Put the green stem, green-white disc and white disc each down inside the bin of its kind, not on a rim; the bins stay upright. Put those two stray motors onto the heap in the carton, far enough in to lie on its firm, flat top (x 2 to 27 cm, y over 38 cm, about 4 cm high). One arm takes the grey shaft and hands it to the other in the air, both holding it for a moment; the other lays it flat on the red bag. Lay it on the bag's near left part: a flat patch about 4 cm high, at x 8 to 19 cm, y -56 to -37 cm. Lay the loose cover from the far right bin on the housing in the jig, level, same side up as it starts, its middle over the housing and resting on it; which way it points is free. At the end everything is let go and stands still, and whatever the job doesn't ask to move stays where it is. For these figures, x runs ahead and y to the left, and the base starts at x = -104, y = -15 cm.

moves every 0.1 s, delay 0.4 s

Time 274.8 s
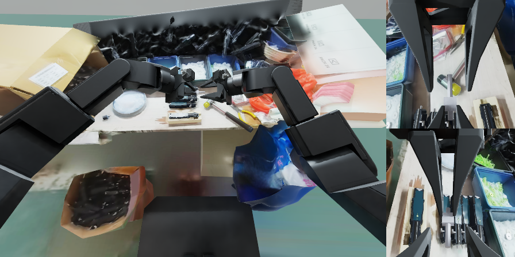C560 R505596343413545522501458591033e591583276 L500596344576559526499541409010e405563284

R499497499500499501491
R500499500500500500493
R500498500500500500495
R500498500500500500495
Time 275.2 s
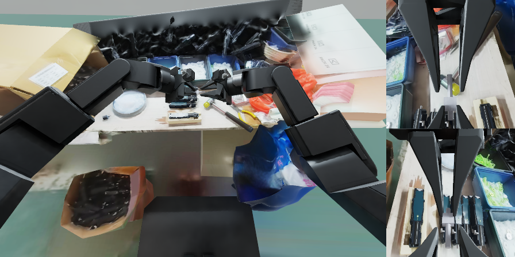C560 R505596343413544521501459591018e591583276 L500596344576559526499541409010e405563284

R500498500501500501495
R500498500501500500495
R501500499500500500506
hold
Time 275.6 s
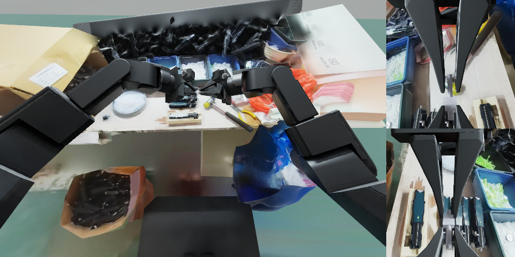C560 R505595343413544521501459591011e591583276 L500596344576559526499541409010e405563284

hold
hold
hold
hold
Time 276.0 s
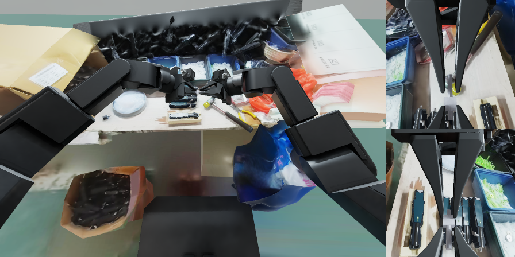C560 R505595343413544521501458591010e591583276 L500596344576559526499542409010e405563284

L500500499500500500520
L500500499500500500520
L500500499500500500513
hold
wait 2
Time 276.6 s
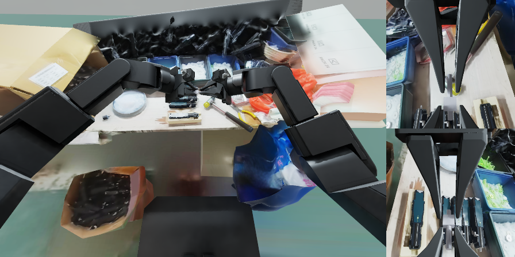C560 R505595343413544521501458591011e591583276 L500596344576559526499542409022e405563284

hold
R503499500500504500500 L492500499500496499500
R507498500499508501500 L484500499499492499500
R511496495499512504500 L472502495497488497500
R515498493499515505500 L461505493496484496500
R509498492500509504500 L470504493497489498500
R508497494501508503500 L475503496497491497500
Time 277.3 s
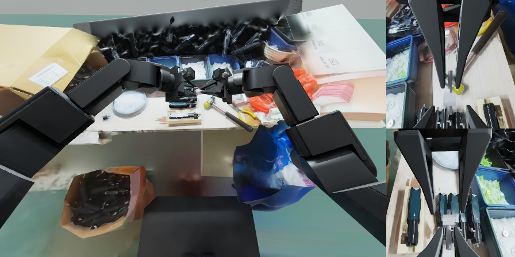C560 R506595345414544525505458591011e591584274 L500596345576559529502543410028e404564283

R511494498501513503500 L471501503497487495500
R509498494500510503500 L472505500497489497500
R506500492499509504500 L467511501496489498500
R508496498500512505500 L467507506497487497500
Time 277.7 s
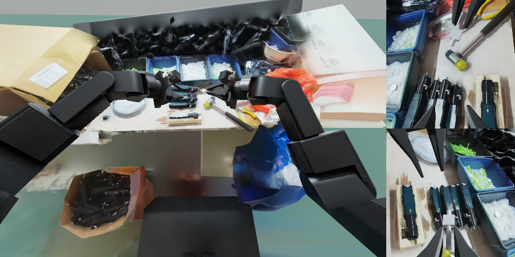C560 R512595344418541540523460589011e591590265 L488598345571558541520539410028e397566274

R507496496500510505500 L467508505497487498500
R507501495499510503500 L465511505496487497500
R509500499500513503500 L464510507496486496500
R507499498500511504500 L465510506496487498500
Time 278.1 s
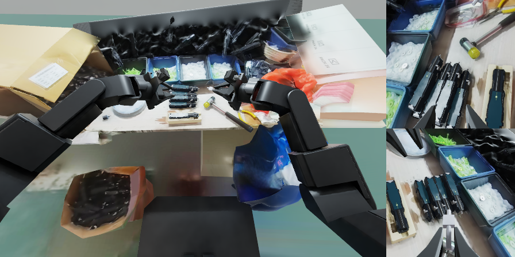C560 R518594346425538554540461583011e591594257 L478599347566555551536536414028e394568268

R506500497500510504500 L461513507496487498500
R511500500500512504500 L459514509496485497500
R508501499499510504500 L461515507495486498500
R508503499499511503500 L461515506495487498505
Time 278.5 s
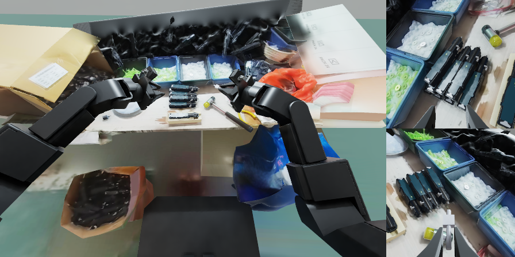C560 R523594347435536567556463574011e588598250 L468601350559554560552532421028e391569262

R510501501500513503500 L459514509496485498505e498505486
R507501499500511504500 L460514508496486498500e499505487
R508502499500511504500 L462514507496486497500
R511502501499513504500 L462515507495485497500
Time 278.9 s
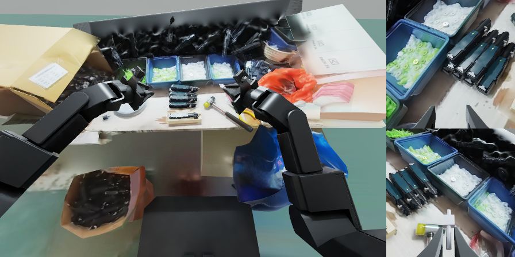C560 R528595348445534577569466564011e583602244 L456605354550554568566527430029e389570258

R508502499499511504500 L465513506495487497500
R507502500500511503500 L466514506496487497500
R511503501500513503500 L463515508496485497500
R508503499499510504500 L468515506496486496500
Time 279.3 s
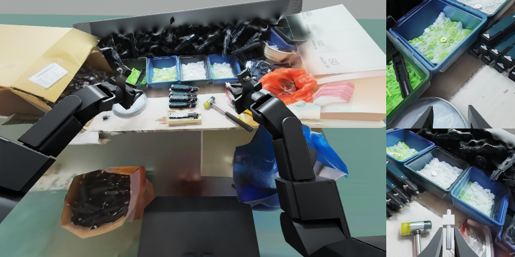C560 R533596350459532586581469550011e577604240 L442608358538555574579523443032e389571254

R508503499499510504500 L470516506496487496500
R513503501499513504500 L467517506495486495500
R509504501499511504500 L468516505495486496500
R508506500499511504500e491500497 L467513507496486496500
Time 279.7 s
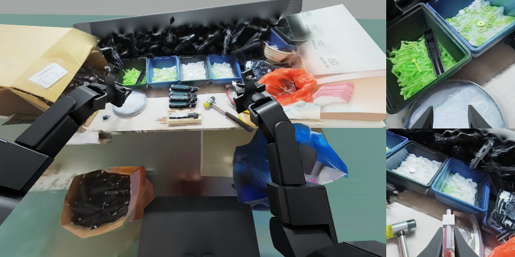C560 R538597352474530592590473535011e570606237 L429611362526556579589519458032e389572253

R512507501498514504500e493500499 L467512509497486495500
R505508500498509502500 L470512508497487496500
R506511502498511503500 L470510510497485496505
R511512504497516504500 L469507515497482495505
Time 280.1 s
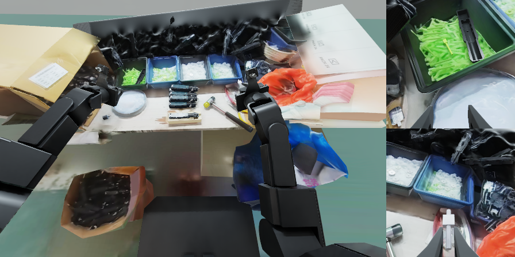C560 R544596354489529595596477518011e564607236 L417616365514559580595513473032e390574253

R511512505497517506500e485499509 L475507515497481494500
R514509507498517506500e492497513 L481508512497481495500e519510514
R513504511499515503500 L488509510497481495500e522511515
R514502511499517503500 L491509511498481494500
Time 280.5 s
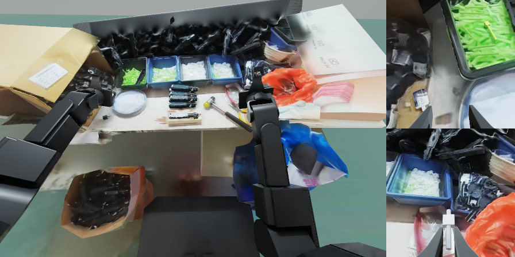C560 R551598354511529595598481495011e560607236 L404622368498563578600508495036e394576255

R510505510499517506500e489494523 L495504509499489496500
R511507510499516506500e497493525 L496499505499497499500
R513505513498514503500 L494498501
R516505512498517503500 L494498501
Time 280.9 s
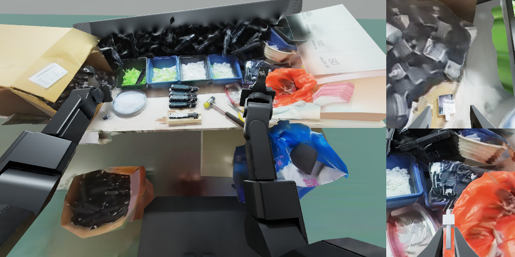C560 R560600356534532588594487468011e554607241 L398626372482566573597502522036e400580260

R514505511499517505500e496489531 L494497501
R509507511498516506500e502488533 L494497501
R513505512498515502500 L495496501
R517503512499516502500 L497497501
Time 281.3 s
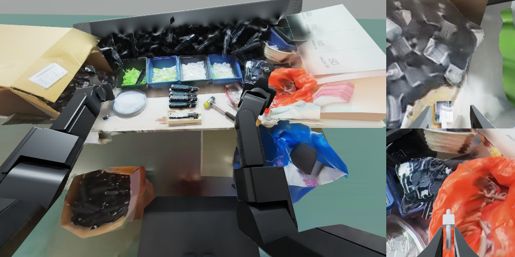C560 R569602358555535576582492444011e551605249 L398627373482567572597500525036e403580263

R517507510498518504500e502482536 L499498500
R512509510498517506500e504480538 L499499500
R513507514498514503500
R522508510498517503500
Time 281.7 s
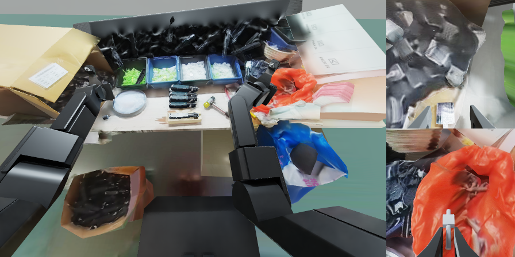C560 R574604360568539562568497427011e549601260 L398627373481567572597501525036e403580263

R519516506497514504500
R512518505497508503500e506485520
R509518501497505502500e507490513
R508509502497503499500
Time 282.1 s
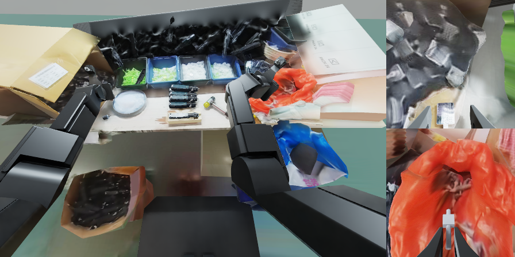C560 R581607363579544542547501412011e548594272 L398627373481567572597501525036e403580263

R508505502
R505505503
R505507500
R505507500
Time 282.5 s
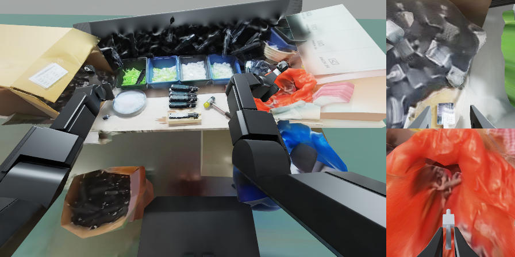C560 R586614363582548531536500407011e549589279 L398627373481567572597500525036e403580263

R505507500
R506508499
R506508499e510500500
R505505499e510499501
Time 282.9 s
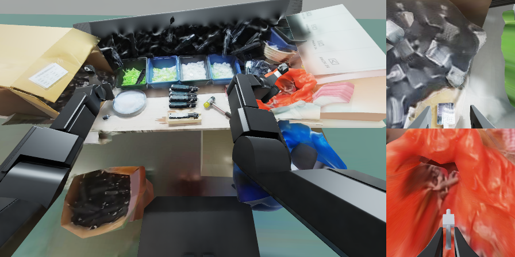C560 R587616363583548530534500406011e549589280 L398627373481567572597500525036e403580263

R505499501
hold
hold
hold
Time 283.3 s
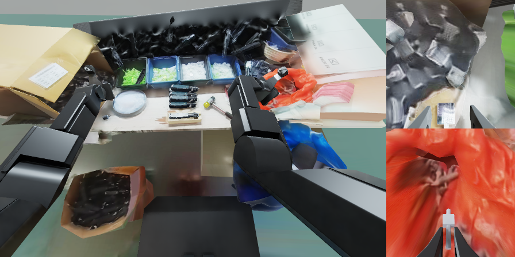C560 R588619363582549530534501406011e550589280 L398627373481567572597500525036e403580263

hold
hold
hold
hold
hold
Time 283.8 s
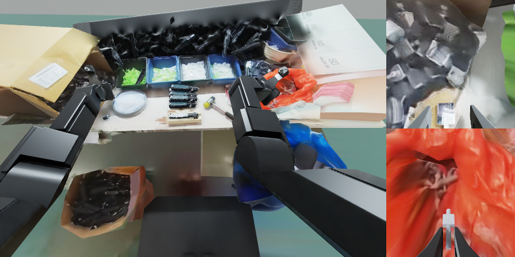C560 R589619363582548530534500406011e551589281 L398627373481567572597501525036e403580263

R501500500
R501501499500499500500
R501503499
R501503498
R500505498
R500507498
R499509497
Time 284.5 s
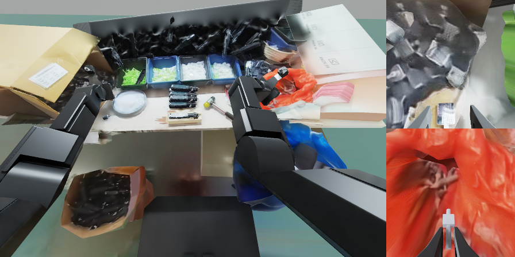C560 R589619364582548530534500406011e551589281 L398627373481567572597501525036e403580263

R498509497
R497512496e504501498
R497513496e505501498
R500500500500500500500
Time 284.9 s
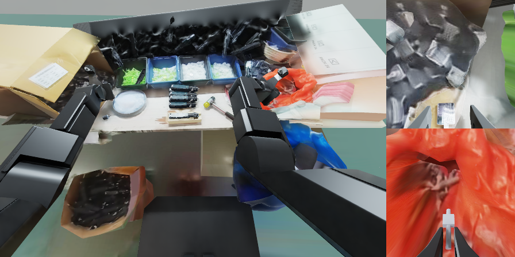C560 R590620364583546531535500406011e552589281 L398627373481567572597501525036e403580263

R500500500
hold
R500503498
R500503498499500500518
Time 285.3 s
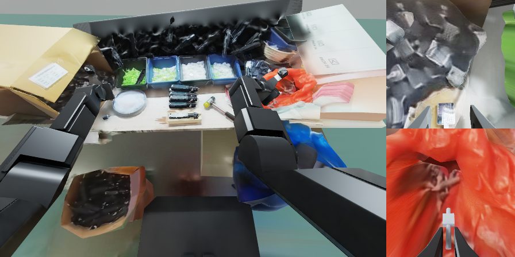C560 R590620364583546531534501406011e553588281 L398627373481567572597501525036e403580263

R500503498499500500518
R500503498499500501512
R500503498
R500502498
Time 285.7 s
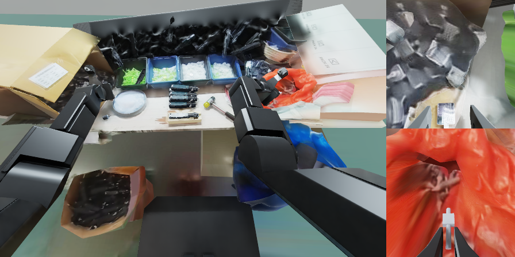C560 R590620365583546532535502406016e553588281 L398627373481567572597501525036e403580263

hold
hold
R498494498
R496487497
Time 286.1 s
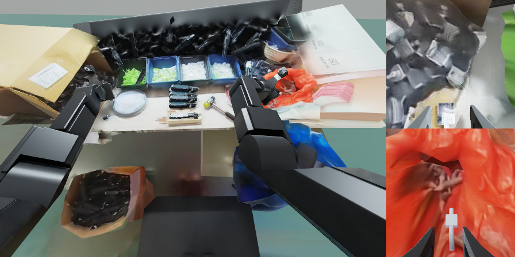C560 R590620365583546532535502406027e553588282 L398627373481567572597501525036e403580263

R493474496501497500500
R490463495502493499500
R492459493504488497500
R492461492505484498500
R492465490504482499500
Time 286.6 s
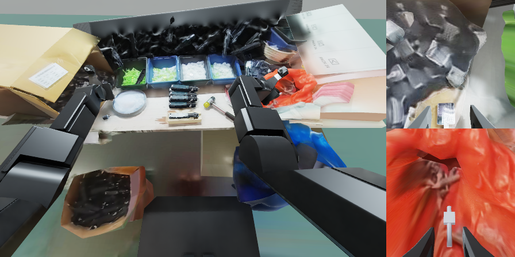C560 R588619363582550529535499406028e554588281 L398627373481567572597501525036e403580263

R491466489504482500500
R491465490505483501500e523511474
R490465489505483501500e522509475
R489467487504483501500
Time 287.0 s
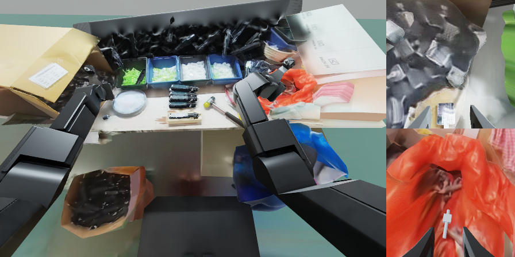C560 R586608360576550542550497413028e564593274 L398627373481567572597501525036e403580263

R491467487504482500500
R494477491503489500500
R496485495503496500500
R494493498
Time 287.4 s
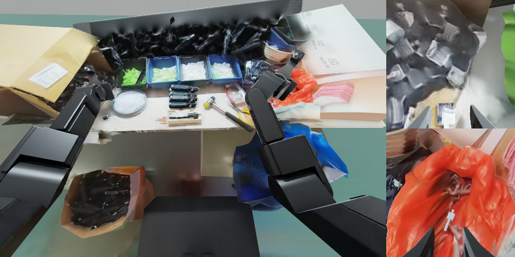C560 R582597356561551561571499430028e575597264 L398627373481567572597501525036e403580263

R493494499
R493495499
R493495499
R494496498
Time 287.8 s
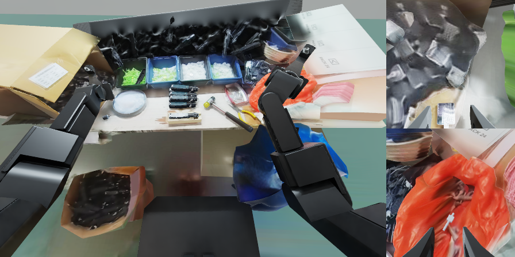C560 R583592354556550566577499436028e581597261 L398627373481567572597501525036e403580263

R496499498
R497500499
R498500500
hold
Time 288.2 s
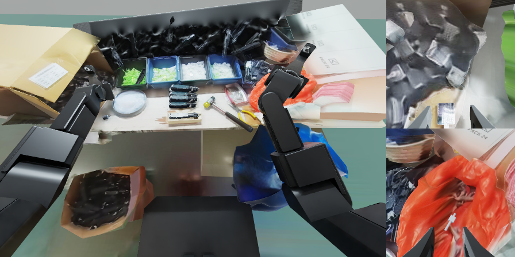C560 R582591354555550567577501436028e581597261 L398627373481567572597501525036e403580263

hold
hold
hold
L498503500500499499500
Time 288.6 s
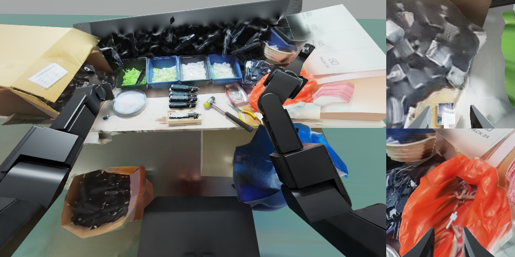C560 R581591354554550568578501437028e581597260 L398627373481567572597501525036e403580263

L497506500499499497500
L497509500498499496500
L498509500499499495500
L501506500499500496500
L502504499
L504501501500500499495
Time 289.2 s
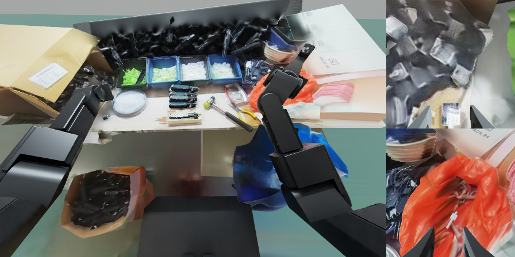C560 R581591354554550568578501437028e581597260 L396628373481568571597500526036e403580263

L504500501500500499495
L504500501500500499492
L504500501500500499492
L504501501500500499492
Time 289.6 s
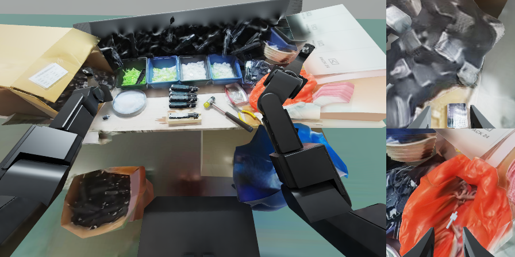C560 R581591354554550568578501437028e581597260 L395630373483569570597498526036e403580264

L502500501500500499492
L501500500500500500492
L501500500500500500492
L501500500500500500493
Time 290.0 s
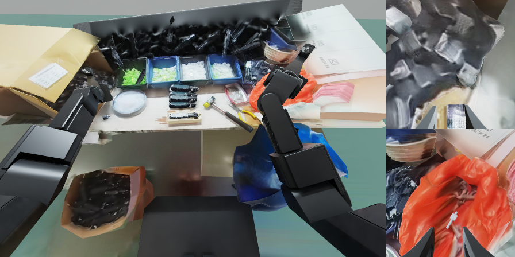C560 R581591354554550568578501437028e581597260 L395630373483569570597498526024e403580264

L501500500500500500494
L501500500500500500495
L501500500500500500495
L503498499501498502506
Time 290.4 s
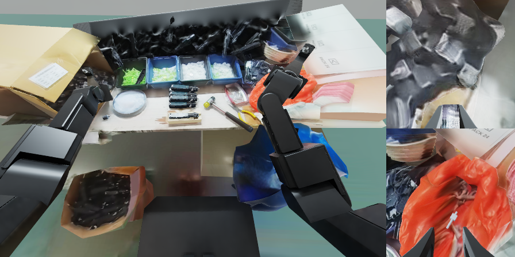C560 R581591354554550568578501437028e581597260 L395630373483569570596497526014e403579264

L505495498503495503500
L512492497506492505500
L519487498508490507500
L521491494508489507500
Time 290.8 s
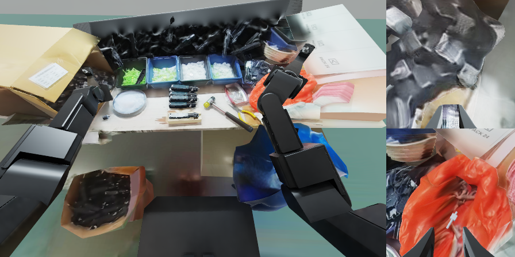C560 R581591354554550568578501437028e581597260 L395630373482569570596498528014e403580264

L518492493508489507500
L512492491508489507500
L507492489508489507500
L503494486507488506500
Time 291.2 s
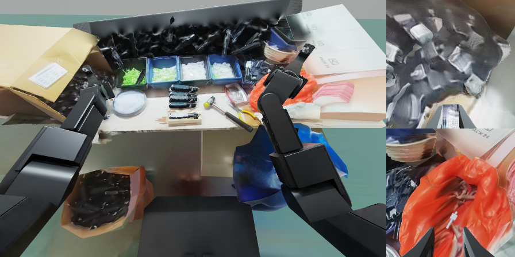C560 R581591354554550568578501437028e581597260 L395625373463561570590504544014e408583264

L501495486507488507500
L500495486507488507500
L498498484506487506500
L494499482506487507500
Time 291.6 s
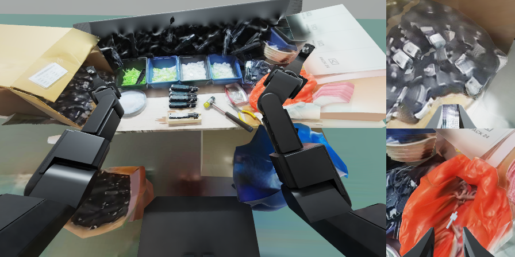C560 R581591354554550568578501437028e581597260 L397621370444547568579507561014e416588265

L491501482505486507500
L491501482505486507500
L492500484505487507500
L496501490503492503500
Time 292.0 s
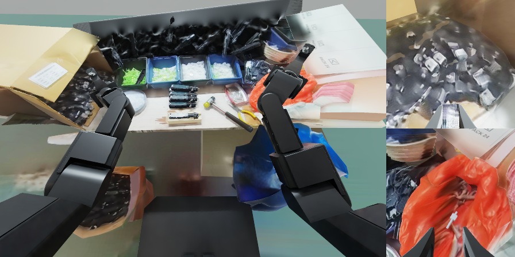C560 R581591354554550568578501437028e581597260 L395616366427531561565506575014e423592266

L496499494503493502500
L494494493505492504500
L496498493504492502500
L498501494502494501500
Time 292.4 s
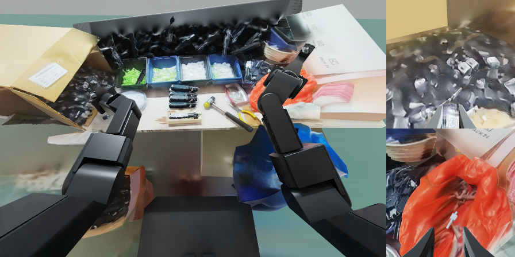C560 R581591354554550568578501437028e581597260 L392616358414518548550506586014e431594266

L497501495502494501500
L496500494503492503500
L497501494504492502500
L498503495503493501500
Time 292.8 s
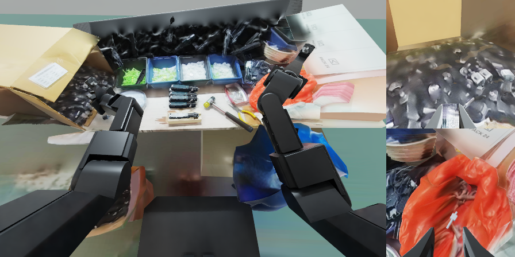C560 R581591354554550568578501437028e581597260 L390613356409510540541503591014e435594268

L499503496501496500500
L499504499
L500501500
hold
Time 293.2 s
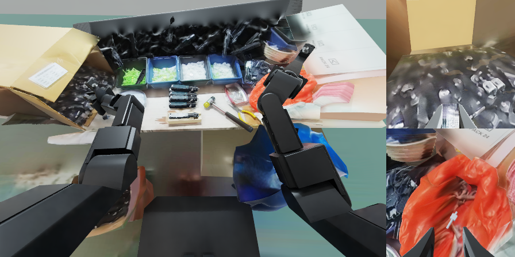C560 R581591354554550568578501437028e581597260 L388612353405502531531500595014e438593271

hold
hold
L495500502
L489500504
